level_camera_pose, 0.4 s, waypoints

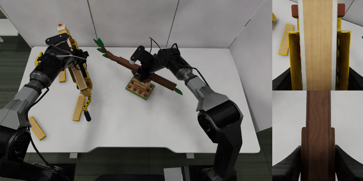R 30 690 427, -42 87 25, 50 -1 86, 41. L -251 624 438, -11 83 55, 93 -11 34, 63. Camera 856, 1 90 43, 100 -2 0
R508672357458587525550499586041 L437656360489583555593489534063

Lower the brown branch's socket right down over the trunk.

R507672357457586527551498586000 L437656360489583555593489534022
